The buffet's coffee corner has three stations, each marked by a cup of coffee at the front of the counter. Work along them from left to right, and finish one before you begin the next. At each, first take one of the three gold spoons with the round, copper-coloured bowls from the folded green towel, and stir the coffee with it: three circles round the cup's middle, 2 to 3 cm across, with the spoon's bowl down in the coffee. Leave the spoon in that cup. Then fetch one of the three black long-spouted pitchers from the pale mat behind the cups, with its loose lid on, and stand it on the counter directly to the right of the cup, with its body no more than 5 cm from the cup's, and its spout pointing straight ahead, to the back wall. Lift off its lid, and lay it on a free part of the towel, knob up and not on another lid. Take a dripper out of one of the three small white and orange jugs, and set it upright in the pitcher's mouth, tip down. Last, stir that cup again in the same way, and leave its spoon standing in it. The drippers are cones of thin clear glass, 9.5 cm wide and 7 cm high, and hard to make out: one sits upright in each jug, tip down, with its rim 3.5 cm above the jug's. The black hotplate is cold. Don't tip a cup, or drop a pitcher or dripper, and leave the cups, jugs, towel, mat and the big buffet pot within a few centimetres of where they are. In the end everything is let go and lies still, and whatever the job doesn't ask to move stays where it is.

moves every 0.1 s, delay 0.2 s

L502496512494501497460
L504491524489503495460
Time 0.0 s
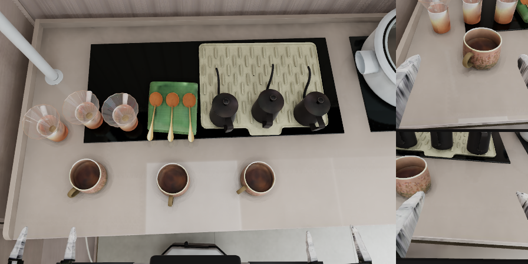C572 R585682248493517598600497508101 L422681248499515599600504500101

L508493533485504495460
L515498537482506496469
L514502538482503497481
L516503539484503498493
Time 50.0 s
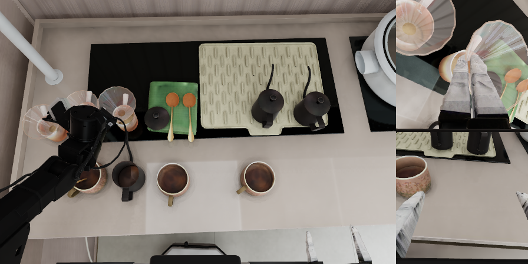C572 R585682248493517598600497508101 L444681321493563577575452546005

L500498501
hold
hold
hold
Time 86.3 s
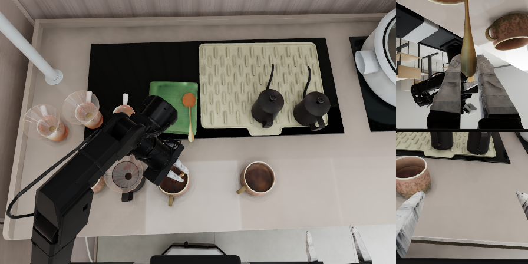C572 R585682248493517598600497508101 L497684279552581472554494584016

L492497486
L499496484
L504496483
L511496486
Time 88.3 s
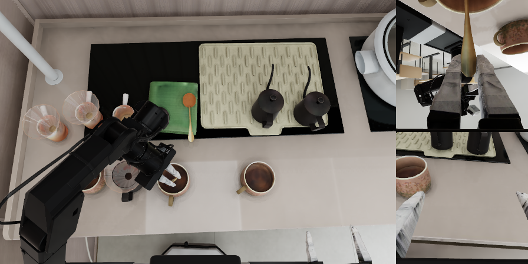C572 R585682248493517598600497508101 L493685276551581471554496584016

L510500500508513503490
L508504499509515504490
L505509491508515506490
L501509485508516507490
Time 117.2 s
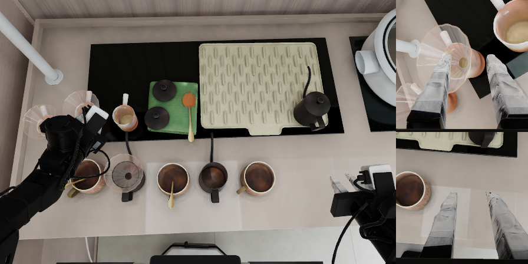C572 R585662277492567574599500510034 L438685318504560580576550458037

L497516510
L499512508
L499507505499500499462
L499503502500500499462
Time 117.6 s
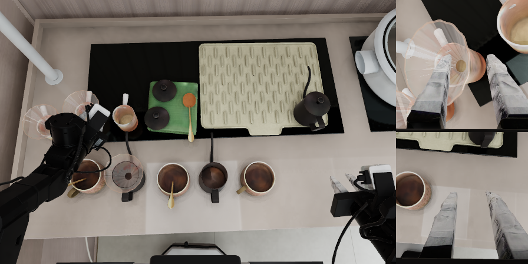C572 R585662277492567574599500510034 L437691322504562579576550458037

L499501501500500500476
L499500500500500500495
L499501500500500500495
L499501500500500500495
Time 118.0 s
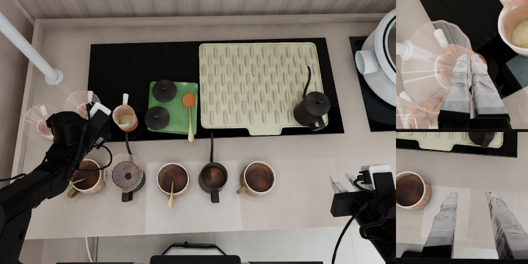C572 R585662277492567574599500510034 L437692323504562579576549457005

L499490500
L499480500
L499466500
L500453502
L500461503504500499495
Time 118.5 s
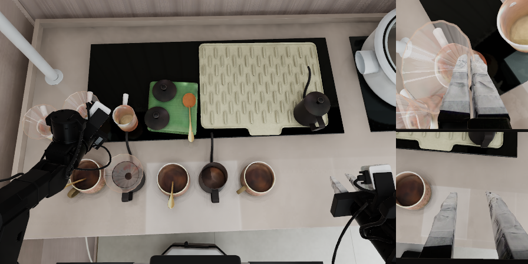C572 R585662277492567574599500510034 L437691322504565576575548455005

L500477502504500499495
L500491500
L499496500
L500495500
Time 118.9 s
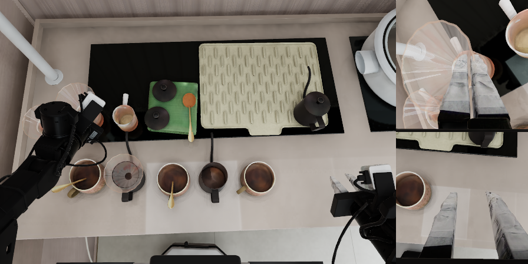C572 R585662277492567574599500510034 L437681323504563578576549457005

L500495500
L500496500
L500497501
L500498501
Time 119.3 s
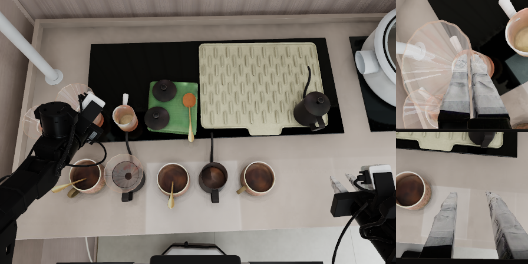C572 R585662277492567574599500510034 L436681322504563578576549457005

hold
hold
hold
L512497497
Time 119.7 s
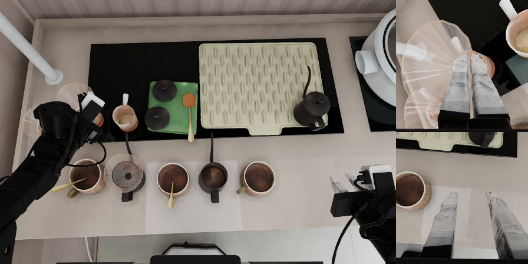C572 R585662277492567574599500510034 L437680323504562578576549457005

L524494493
L536495490
L541496489500502499495
L542498488
L542499488
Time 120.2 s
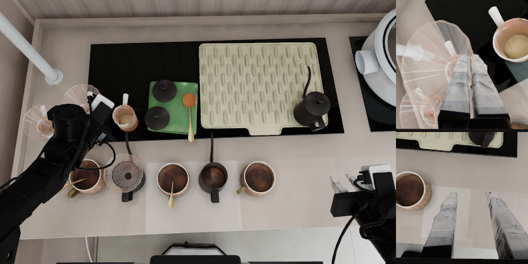C572 R585662277492567574599500510034 L444679321503562578577549459005

L542501488500503500495
L542502488500503499495
L541505487
L541505487
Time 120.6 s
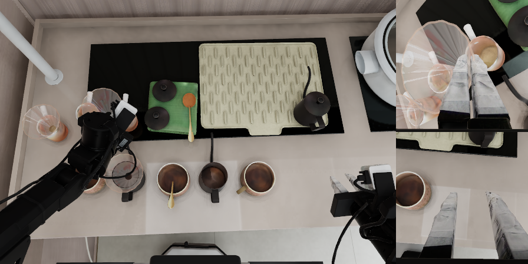C572 R585662277492567574599500510034 L457676317504561579577548459005

L542505487498502501495
L542505488498502501495
L542505488499503501495
L542506487
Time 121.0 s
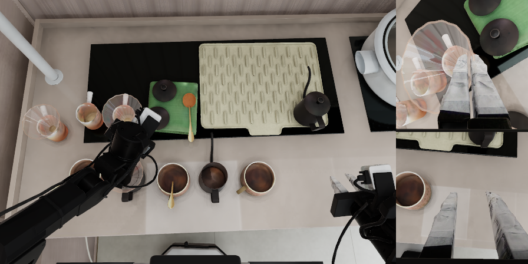C572 R585662277492567574599500510034 L470676313504561579578547459005

L541507486
L542507486
L541507486499502501495
L541507485
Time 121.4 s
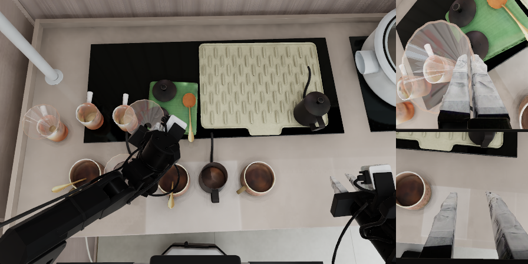C572 R585662277492567574599500510034 L484676309505560579578547459005

L540507484
L540507483
L539508481499502501495
L539508480
